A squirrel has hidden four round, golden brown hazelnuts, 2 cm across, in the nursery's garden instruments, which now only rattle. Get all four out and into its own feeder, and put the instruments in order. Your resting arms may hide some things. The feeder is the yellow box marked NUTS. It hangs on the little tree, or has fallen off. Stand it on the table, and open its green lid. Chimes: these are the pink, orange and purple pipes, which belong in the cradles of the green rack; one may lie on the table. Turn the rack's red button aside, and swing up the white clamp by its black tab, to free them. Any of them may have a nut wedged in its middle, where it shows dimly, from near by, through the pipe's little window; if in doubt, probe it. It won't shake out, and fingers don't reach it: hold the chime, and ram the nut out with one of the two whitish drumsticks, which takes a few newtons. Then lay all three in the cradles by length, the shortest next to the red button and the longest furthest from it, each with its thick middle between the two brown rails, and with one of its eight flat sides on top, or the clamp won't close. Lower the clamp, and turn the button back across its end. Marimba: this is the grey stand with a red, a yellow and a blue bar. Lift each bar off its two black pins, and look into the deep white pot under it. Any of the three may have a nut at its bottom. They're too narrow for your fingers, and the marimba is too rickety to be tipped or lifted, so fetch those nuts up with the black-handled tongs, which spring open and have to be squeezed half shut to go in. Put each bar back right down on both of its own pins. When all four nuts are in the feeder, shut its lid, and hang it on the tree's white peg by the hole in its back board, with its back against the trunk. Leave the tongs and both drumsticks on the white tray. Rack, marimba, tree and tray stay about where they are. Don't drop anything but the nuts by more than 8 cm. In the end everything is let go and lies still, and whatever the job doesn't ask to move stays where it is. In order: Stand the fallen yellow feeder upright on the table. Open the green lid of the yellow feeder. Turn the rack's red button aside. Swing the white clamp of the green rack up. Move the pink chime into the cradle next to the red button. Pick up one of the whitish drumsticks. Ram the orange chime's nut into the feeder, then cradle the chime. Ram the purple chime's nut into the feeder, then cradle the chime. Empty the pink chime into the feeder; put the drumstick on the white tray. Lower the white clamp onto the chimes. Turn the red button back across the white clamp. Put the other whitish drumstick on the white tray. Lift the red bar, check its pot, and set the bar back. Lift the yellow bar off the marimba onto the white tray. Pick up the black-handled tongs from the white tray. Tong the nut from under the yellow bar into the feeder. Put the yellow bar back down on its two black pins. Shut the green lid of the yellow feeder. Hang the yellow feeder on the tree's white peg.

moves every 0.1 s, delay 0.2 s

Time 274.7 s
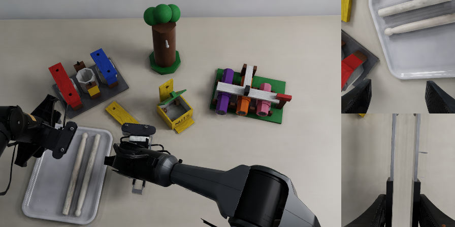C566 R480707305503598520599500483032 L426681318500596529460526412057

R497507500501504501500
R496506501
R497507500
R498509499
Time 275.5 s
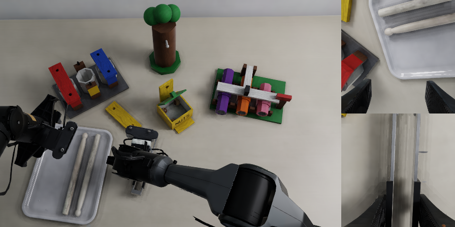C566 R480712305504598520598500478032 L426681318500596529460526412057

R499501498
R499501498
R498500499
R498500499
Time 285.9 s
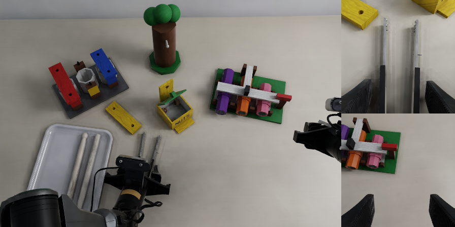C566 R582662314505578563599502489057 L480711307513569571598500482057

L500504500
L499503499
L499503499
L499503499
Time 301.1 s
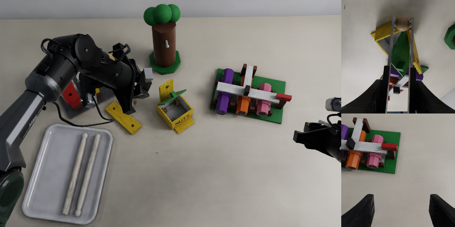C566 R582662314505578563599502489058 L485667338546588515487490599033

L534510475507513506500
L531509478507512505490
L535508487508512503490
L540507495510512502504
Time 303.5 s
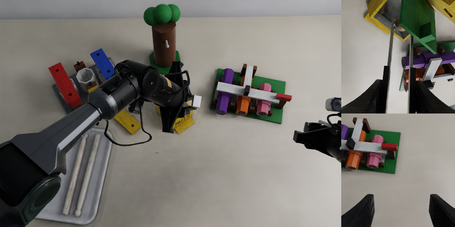C566 R582662314505578563599502489058 L508678337544587519515472595033

hold
hold
L500500500500500500490
hold
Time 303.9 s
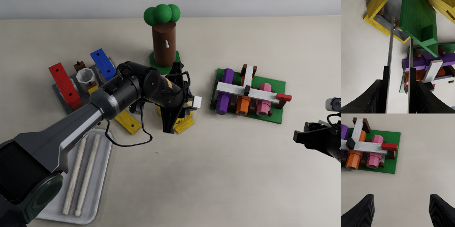C566 R582662314505578563599502489058 L508679337544587519515472595033

L500500500500500500514
L500500500500500500505
hold
L500500500500500500495
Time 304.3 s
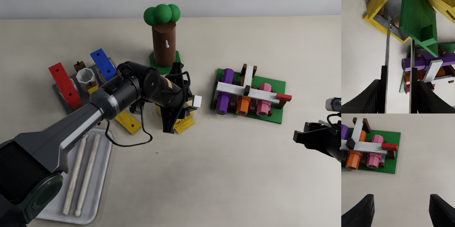C566 R582662314505578563599502489058 L508679337544587519515472595042

hold
hold
hold
L503489495
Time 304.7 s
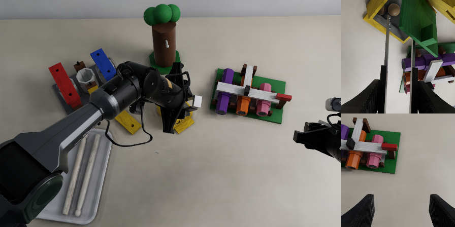C566 R582662314505578563599502489058 L508679337544588519514472595038

L507478490
L516463485502502498492
L523449481506505495492
L523443484512508493500
L518444489516509493500
L501456502520508497500
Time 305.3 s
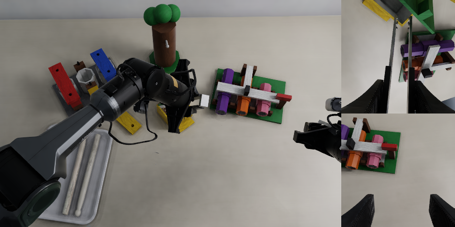C566 R582662314505578563599502489058 L514668334549585522516467593031

L488466514524507500500
L475479523524505505500
L468490526523504508500
L471495523517502507500
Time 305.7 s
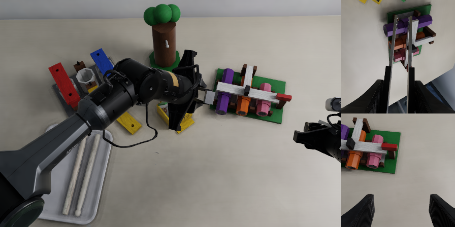C566 R582662314505578563599502489058 L511657337552577536524446581031

L469497522516502508500
L467498522515501509500
L468497521515501509500
L464498521515501511500
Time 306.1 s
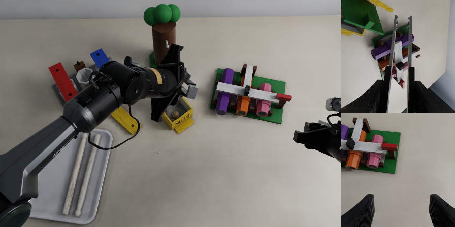C566 R582662314505578563599502489058 L503659343547576545529438573031

L462499520515502512500
L463499519514502511500
L462500518514502512500
L461500517514502512500
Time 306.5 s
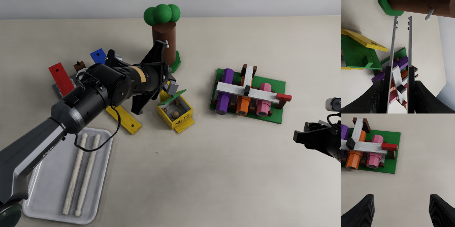C566 R582662314505578563599502489058 L491661349538574555538433564031

L461500516513502513500
L460500515513503513500
L459500514513503514500
L461500512512503514500
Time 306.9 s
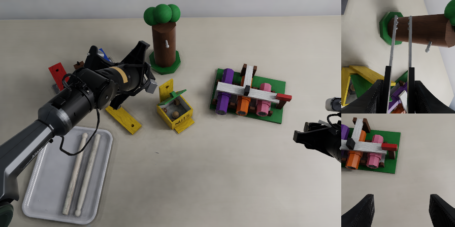C566 R582662314505578563599502489058 L478665354530572562548432556031

L460500510511504515500
L459500508511504515500
L461500507510505514500
L461501505510505515500
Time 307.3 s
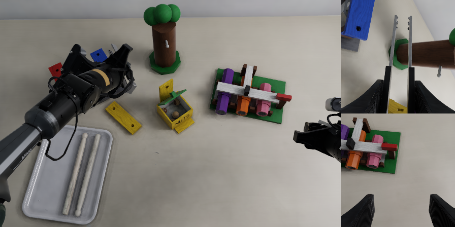C566 R582662314505578563599502489058 L464668358521570568560436548031

L460501504509505516500
L462501503509505515500
L462502500508506516500
L462503497508507516500
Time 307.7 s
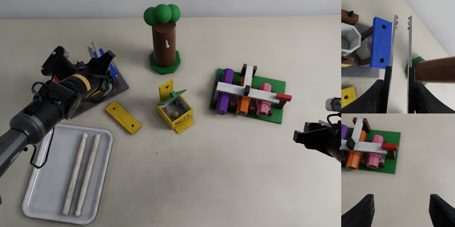C566 R582662314505578563599502489058 L450671359513568572571443541031

L465502496507507515500
L465503494506507515500
L464503492506508516500
L467503492505508515500
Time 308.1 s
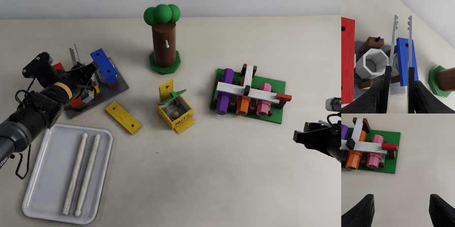C566 R582662314505578563599502489058 L436675356506566575583455533031

L474501493505507513500
L482499495504507510500
L480502489503508511500
L475506483503509513500
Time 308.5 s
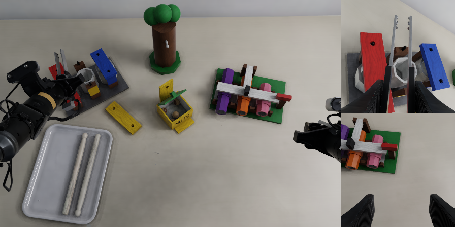C566 R582662314505578563599502489058 L427678353502564577591466526031

L480505486502508510500
L481506483502509510500
L480507480502510511500
L479509477501510512500
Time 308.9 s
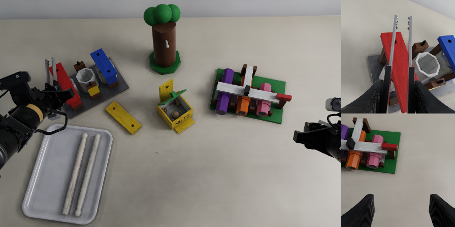C566 R582662314505578563599502489058 L420681349501564577595476518031

L482511472500511512500
L486512469500513511500
L488513466500514511500
L494508477500511508500
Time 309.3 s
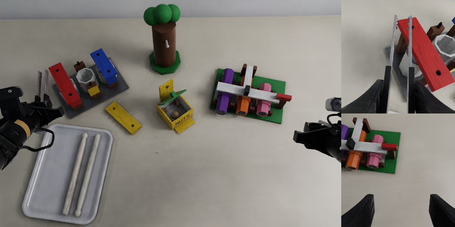C566 R582662314505578563599502489058 L412687338503565576599488507031

L499508475500511506500
L502509471500511505500
L503512463499513506500
L504508473500510505500
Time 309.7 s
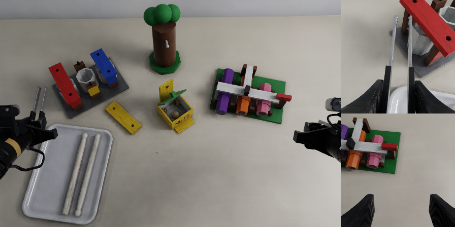C566 R582662314505578563599502489058 L410691328507567574600494496031

L508508473500511503500
L511508470500512502500
L513510465500513502500
L512507473500511502500
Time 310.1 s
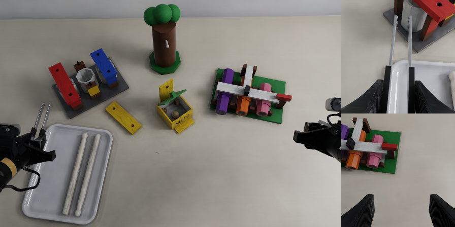C566 R582662314505578563599502489058 L411694319512568573599497487031

L512511481500508501500
L510514487501506500500
L510516489501505500500
L507515492501504500500
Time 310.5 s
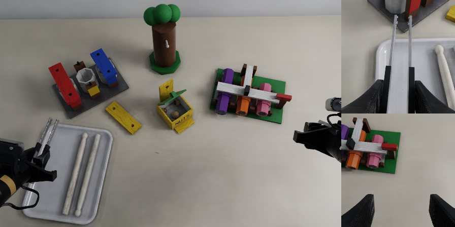C566 R582662314505578563599502489058 L415699310519568571597498476031

L505510495
L503509498
L502508499
L502509500
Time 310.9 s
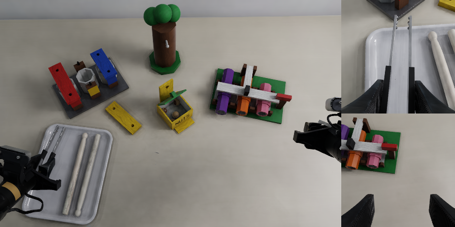C566 R582662314505578563599502489058 L416702309521568571596499473031

L502508500
L502508500
L502509500
L502506500
